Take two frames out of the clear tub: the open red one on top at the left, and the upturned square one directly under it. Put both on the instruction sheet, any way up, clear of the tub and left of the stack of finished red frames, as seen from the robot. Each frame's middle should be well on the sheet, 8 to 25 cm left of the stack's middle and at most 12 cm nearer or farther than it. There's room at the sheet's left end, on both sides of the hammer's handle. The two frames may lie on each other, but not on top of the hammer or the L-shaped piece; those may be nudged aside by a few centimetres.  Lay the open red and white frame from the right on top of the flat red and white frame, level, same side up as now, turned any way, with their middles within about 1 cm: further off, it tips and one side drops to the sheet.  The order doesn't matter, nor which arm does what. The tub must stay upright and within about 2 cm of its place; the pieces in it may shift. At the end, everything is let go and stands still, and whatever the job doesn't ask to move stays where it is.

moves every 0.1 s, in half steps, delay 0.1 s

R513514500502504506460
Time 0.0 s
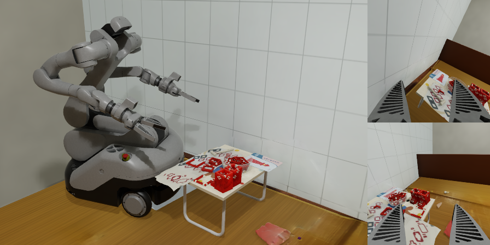C520 R469655633589536472468506406118e328604705 L517653755588539473485468406119e358604794

R525530500503508509460
R548546498505512515460
R564560495507516519460
R578566494506518523460
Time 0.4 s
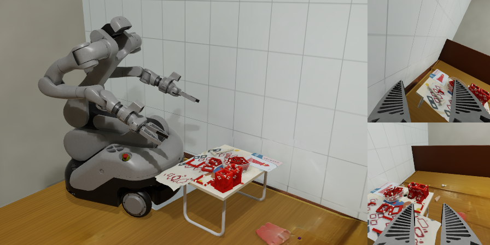C520 R476666633581548466459506409042e340617704 L517653755588539473485468406119e358604794

R584574492507520525484
R590574490510520524500
R593574493512520521500
R594574497513518519500
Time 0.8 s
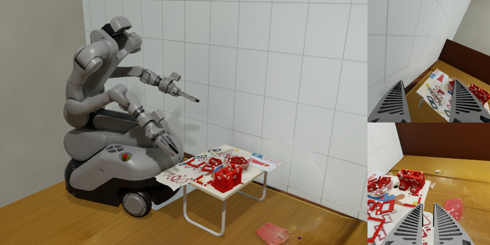C520 R488681633567563460447502415025e366635704 L517653755588539473485468406119e358604794

R593576499515516518500e661518501
R586572498514514516500e642504493
R580564499512512515500
R565548503510508511500
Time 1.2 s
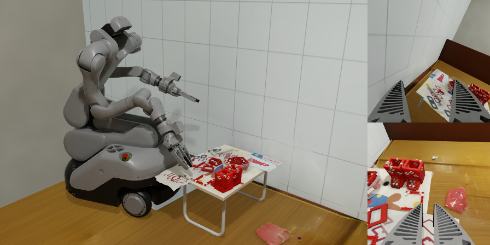C520 R505700632551576460436501423025e398638705 L517653755588539473485468406119e358604794

R550532504507506508500
R525514500503504503500
R513500500e507504489
R503498497e498508488
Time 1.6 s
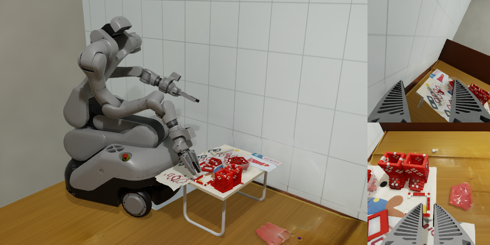C520 R511704633547579461435502424025e409636705 L517653755588539473485468406119e358604794

R501500491
R503498497
R503498497
hold
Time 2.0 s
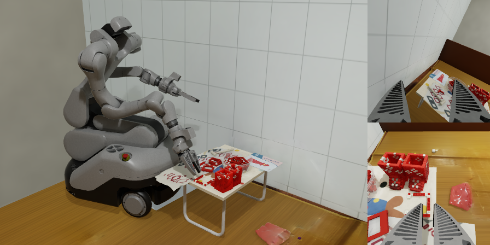C520 R512704633547579461434502425025e408637704 L517653755588539473485468406119e358604794

hold
hold
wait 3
R508510493503500503500
R516518486507500508500
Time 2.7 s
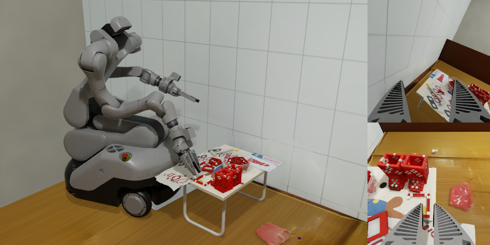C520 R512704632547579461434502425025e410637703 L517653755588539473485468406119e358604794

R520520491507498508500
R522518497506498506500e532506465
R516520497506498504500e522508465
R505514485
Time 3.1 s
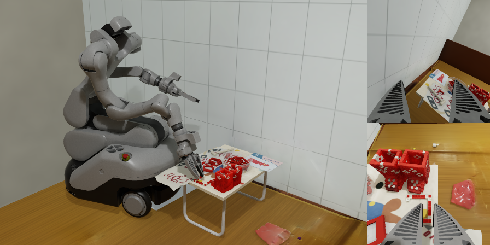C520 R515708630543583465434503425025e417637698 L517653755588539473485468406119e358604794

R503512497
R503512501
R501512502e493512479
R499512503e490514476
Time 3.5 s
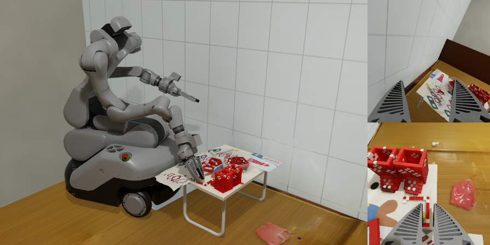C520 R516711629543584466434503425025e417638695 L517653755588539473485468406119e358604794

R494516496
R496514501
R498512505
R498508505501498502484e495506487
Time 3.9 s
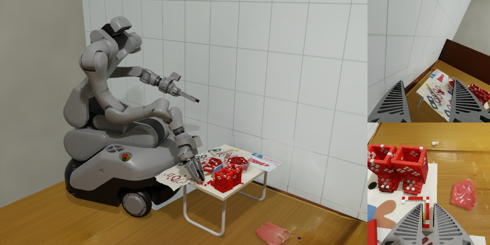C520 R516712628543583465434502425025e416640692 L517653755588539473485468406119e358604794

R498506505501498502484e496506489
R497502499499500503494
hold
hold
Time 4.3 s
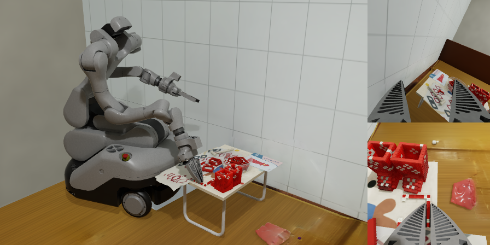C520 R516713629542584466434502425008e416640691 L517653755588539473485468406119e358604794

hold
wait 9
R500484500
R500470500
R509466525
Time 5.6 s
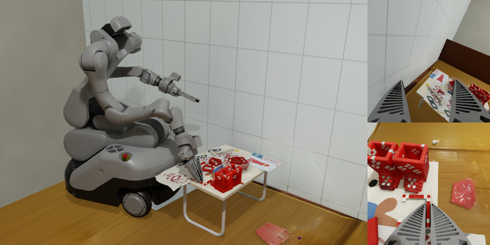C520 R516712629541584466435501424008e416640692 L517653755588539473485468406119e358604794

R514472552501498497500
R521484586e490488539
R518498600500496500500
R518504600
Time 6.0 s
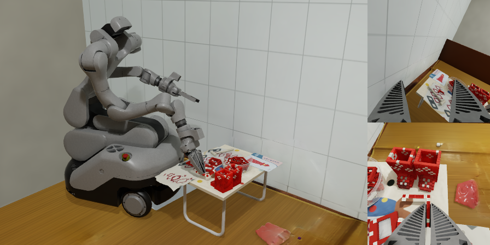C520 R519706641543584466436501423008e417637698 L517653755588539473485468406119e358604794

R513504586503498501500
R510504566
R507504551
R500504525
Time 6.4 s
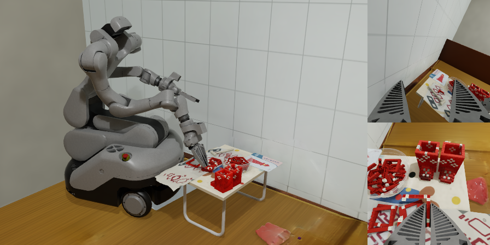C520 R523706657543584467438502422008e416634705 L517653755588539473485468406119e358604794

R500506511
R499504503
R499504503
hold
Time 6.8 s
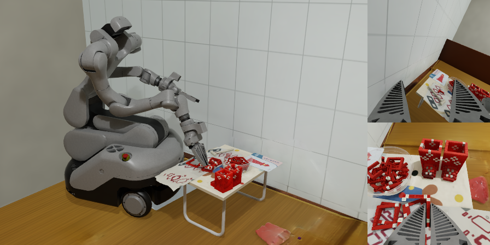C520 R523706659543584467438502422008e415634705 L517653755588539473485468406119e358604794

hold
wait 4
R497506499
R497512499
R498512501
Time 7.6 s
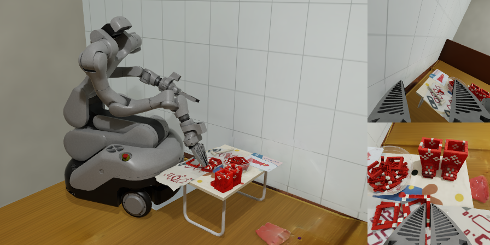C520 R523707659543584467437502422008e415634705 L517653755588539473485468406119e358604794

R499510503
R499510503
R501510502
R500510500
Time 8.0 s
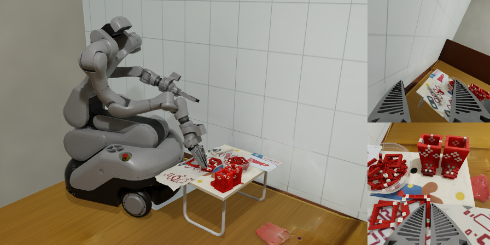C520 R522710659543584468437502422008e414635705 L517653755588539473485468406119e358604794

R502504499500498500513
R500500500500498500513
R501500502500498500508
hold
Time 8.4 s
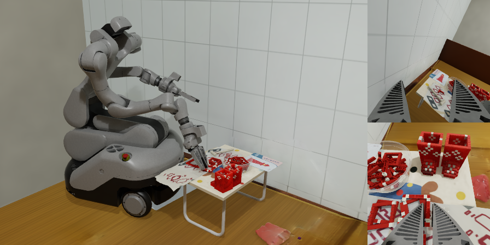C520 R522711659543584468437502422019e414635704 L517653755588539473485468406119e358604794

hold
hold
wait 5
R499482503497500499500 L510510482503506501460
R495464504496498495500 L521518463505514502460
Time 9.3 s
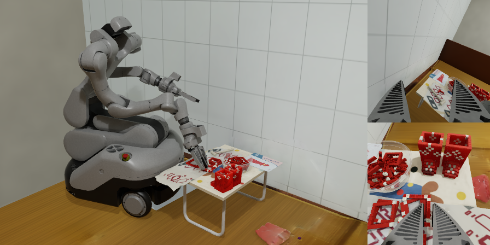C520 R522710660544584468438502421020e413635704 L517653754588539472485468407109e360606796

R472452486495496491500 L538532440510522505460e584588566
R450446465492494490500 L553540420513528506460e621610572
R428450447490490489500 L561542402515536505460
R413454433489490487500 L567542400515536505478
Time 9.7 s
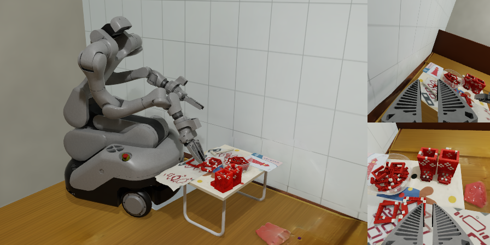C520 R516698655553578467443504418020e401639702 L525662740579547460468474409026e381624805

R404456425489490487500 L569540400515536505494
R403458422489490487500 L567538396515538505500
R409460428487490488500 L568540398515536505500
R417460434487492488500 L569540402515536505500
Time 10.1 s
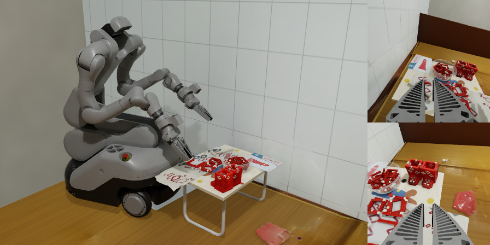C520 R500689642562571466448504414020e381643694 L535672722566555448450480416019e411638809

R436468450492494490500 L566536411515536507500
R449478463494494494500 L565532420517536507500
R472490480 L563530427519538506500e686444505
R489498493 L564528433519540506500e685422501
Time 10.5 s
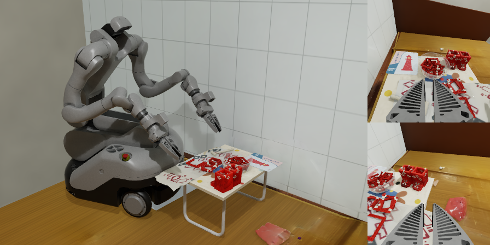C520 R489683633568565466453503412020e363642685 L544682703546565439430484431019e448637809

R499498496 L573524441518538504500
R501498496e494500483 L576518438517538505500
R501498496e493500481 L581514440516536503500
R498500488 L588508442515536501500
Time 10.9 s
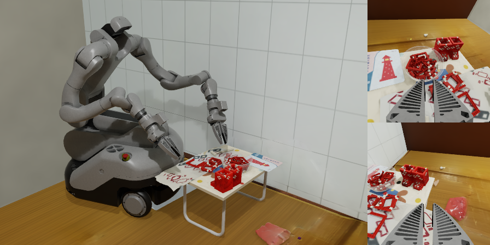C520 R489683633568565466453503412020e361641683 L550692688521576438413485453019e481621802

L575500446513528502500
L566486452508522499500
L539484467504512499500
Re495500487 L523482486
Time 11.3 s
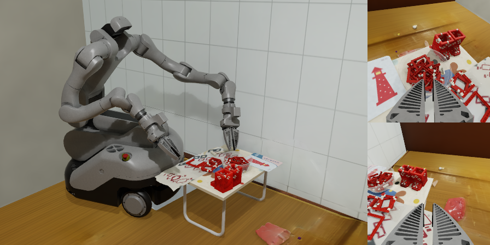C520 R488683632568564465453502412020e361641682 L560696680507581442406486470019e499604785

Re495500487 L506494498
hold
hold
hold
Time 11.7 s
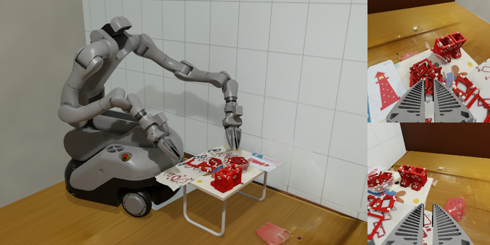C520 R488683632568564465453502412020e360641680 L562694679507581442405487470019e501602782

L504510488
L508520474500498500500
L506522464
L506522468
L507520472
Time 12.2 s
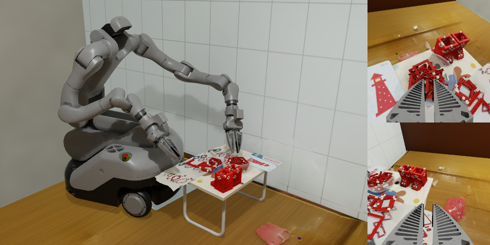C520 R488683632568564465453502412020e360641680 L563698674507581442406486469019e501602777

L507514478499498498500
L504512488
L501514496
L502516499
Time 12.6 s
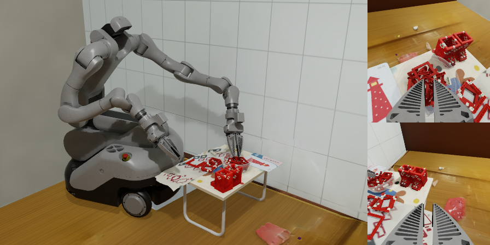C520 R488683632568564465453502412020e360641680 L564701671508581442406487469019e501602773

L501514497
L501512497
L502510499
L502510499
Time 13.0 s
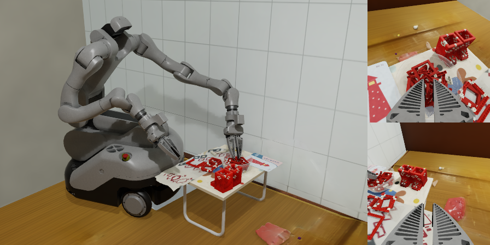C520 R488683632568565465453502412020e360641680 L564704671508581442406487469019e501602771

L502508499
L502504499500500500490
L502502499500500500490
hold
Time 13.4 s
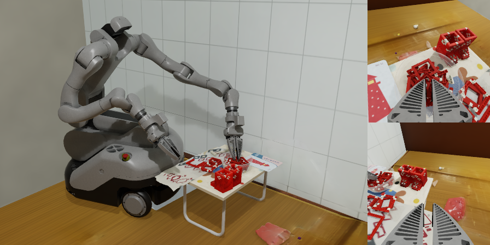C520 R488683632568565465453502412020e360641680 L564705671508581442406487468010e501602771

hold
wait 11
L500482500
L500462500
L492446520499498498500
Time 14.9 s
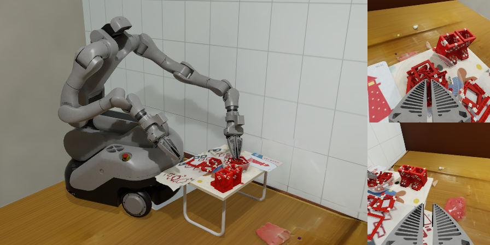C520 R488683632568565465453502412020e360641680 L564702671508581442406487469008e501603774

L483436538
L463470581502496495500
L452498610504494492500
L436524626504494494500
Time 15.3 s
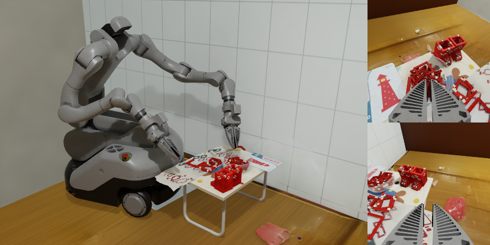C520 R488683632568565465453502412020e360641680 L561692680513580442406491468008e497606788

L432528627504494494500
L433546623504496494500
L433564617505496496500
L438570602503498497500
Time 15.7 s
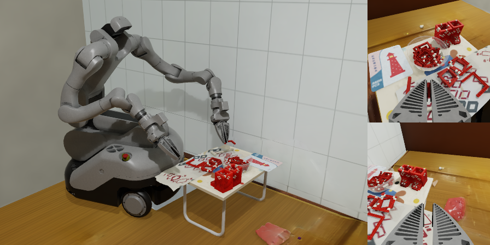C520 R488683632568565465453502412020e360641680 L551697703520580444407498464008e483612812

L441572591503498497500
L452558570
L460544550503498501500
L481520524
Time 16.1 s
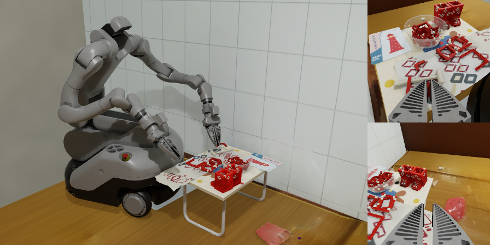C520 R488683632568565465453502412020e360641680 L542708719523581446407501462008e471613824

L487506507
L497498499
L499496498
hold
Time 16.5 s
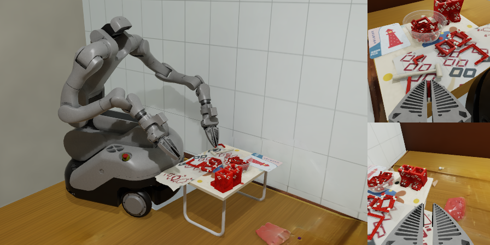C520 R488683632568565465453502412020e360641680 L541710721523581446408501462008e469613825

hold
L497508499
L496520499
L494526500
L496524501
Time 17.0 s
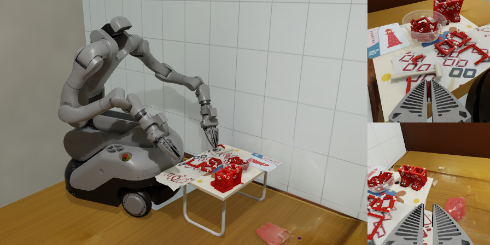C520 R488683632568565465453502412020e360641680 L540712721523581446408501462008e468614825

L499518503
L499514503
L499510503500500500514
L499506503500500500514
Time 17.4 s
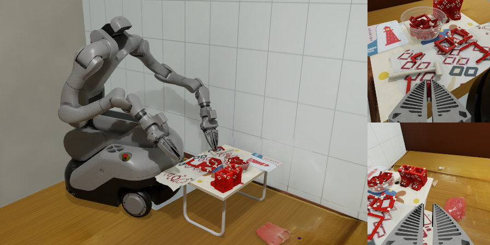C520 R488683632568565465453502412020e360641680 L540714721523581445408501462010e468615825

L499504503502500499508
L501504502
L501504502
hold
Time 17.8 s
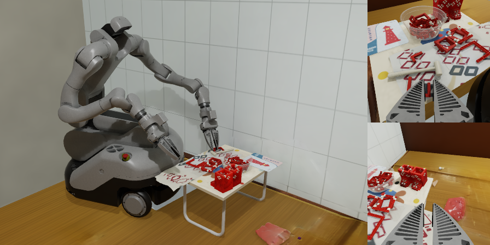C520 R488683632568565465453502412020e360641680 L540715721523581446408501462020e468615825

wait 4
L501484502
L501466502
L507448477498492501500
L509442452498482505500
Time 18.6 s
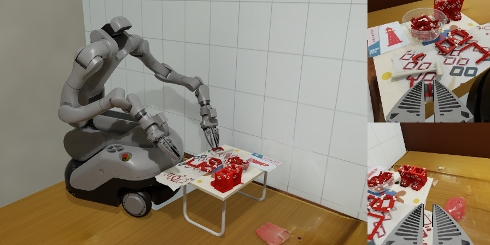C520 R488683632568565465453502412020e360641680 L540711721524581447408502460020e468615824

L517444416494470508500
L524448394494462508500
L521452378493460509500
L520454374491460510500
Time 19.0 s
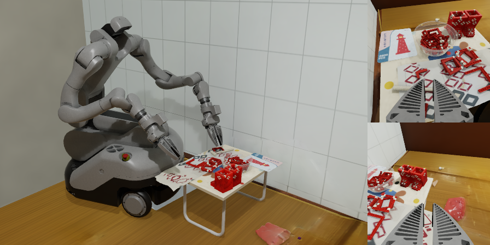C520 R488683632568565465453502412020e360641680 L546702707533582453420498440020e471625811

L520466376491460512500
L535472382495454510500e534516367
L534476374496450512500e519520341
L527480364494450513500e505516327
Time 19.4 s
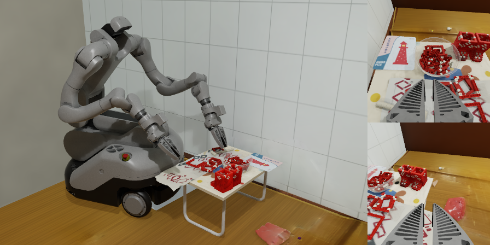C520 R488683632568565465453502412020e360641680 L551698689540582460437492422020e474631791

L517482380493460511500e500504356
L503484406493476509500
L503490454495490504500
L502492482
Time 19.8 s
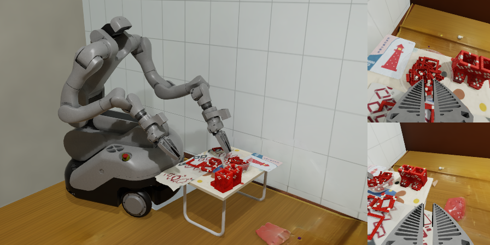C520 R488683632568565465453502412020e360641680 L555696671543584468457488410020e475632768

L504498499
hold
hold
hold
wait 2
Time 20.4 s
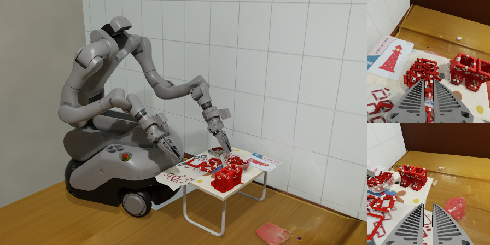C520 R488683632568565465453502412020e360641680 L555695669544584467458487410020e475632766

hold
L513510495
L526520489
L530524488
L528522490
L523520492
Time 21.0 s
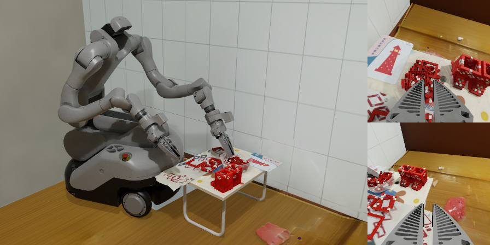C520 R488683632568565465453502412020e360641680 L560700667543584467458486410020e479629766

L519514493
L511514496
L504512499
L500512500
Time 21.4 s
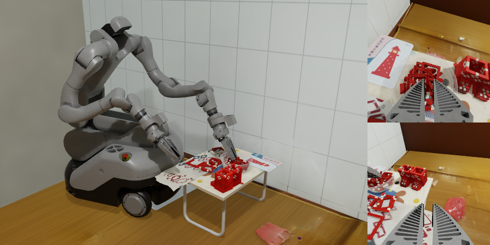C520 R488683632568565465453502412020e360641680 L562703666543584467458486410020e481627766

L500512500e509492507
L500514500e512492509
L505508502
L500506500
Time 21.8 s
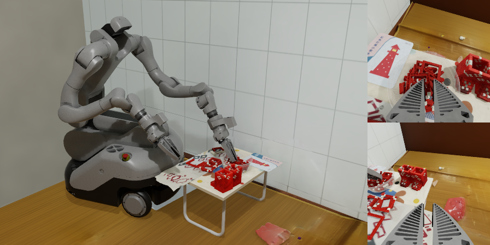C520 R488683632568565465453502412020e360641680 L562706666544584468458487410020e482626767

L496508495
L497506497500500500490
L497502499500500500490
L498500501500500500495
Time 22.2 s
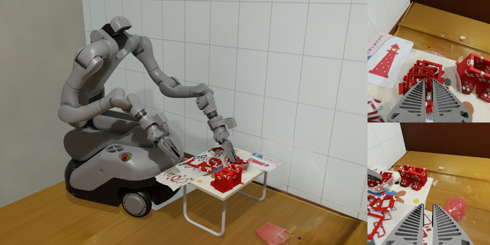C520 R488683632568565465453502412020e360641680 L562707666544584467459487410012e483626767

hold
hold
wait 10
L499484498
L499468498
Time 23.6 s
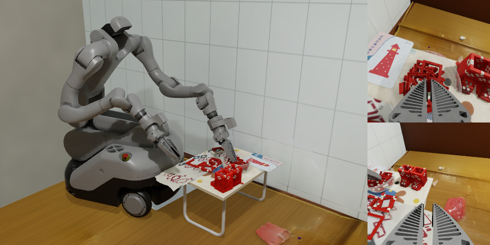C520 R488683632568565465453502412020e360641680 L562706666544584468459487410008e482626767

L497444503500502500500
L494426508
L480450545501514496500
L463484581504524492500
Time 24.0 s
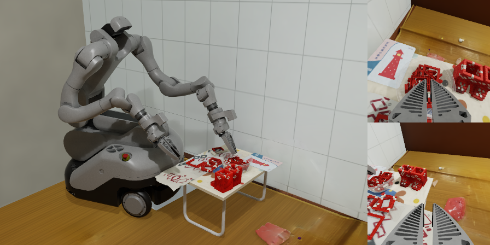C520 R488683632568565465453502412020e360641680 L561695668544584467457487411008e482627769

L460508616507524491500
L456510617506524492500
L457516619506524492500e488470653
L457522621507524491500e490444658
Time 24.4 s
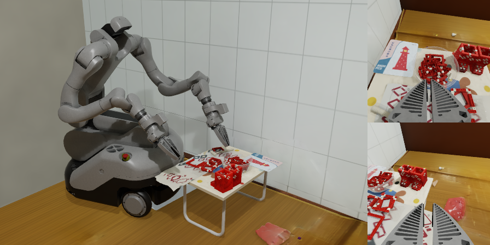C520 R488683632568565465453502412020e360641680 L552694687542582460441491420008e477629791

L469534623509520490500
L466546616508518493500
L468552602506516494500
L470552591504516494500e470434585
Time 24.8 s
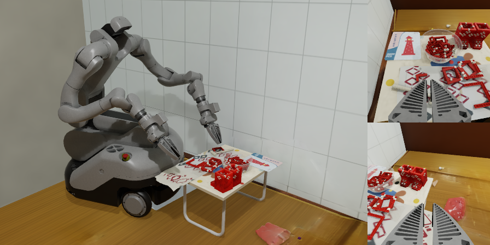C520 R488683632568565465453502412020e360641680 L544700709540581457429497429008e473618817

L476542570504512494500e478448559
L486530556505508496500
L490516527
L499506509
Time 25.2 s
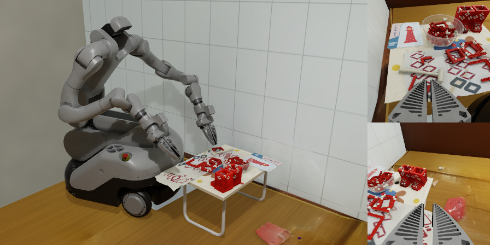C520 R488683632568565465453502412020e360641680 L540707721539581456424501435008e468609828

hold
hold
hold
hold
hold
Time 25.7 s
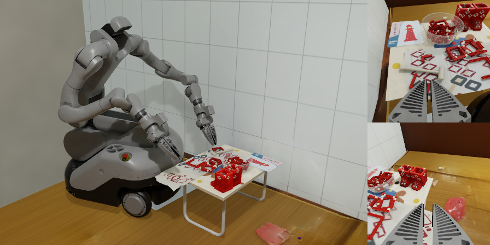C520 R488683632568564465453502412020e360641680 L540708722538581456424501435008e468609829

hold
L507494483498496501513
L512486466499492503513
L514478438498486505508
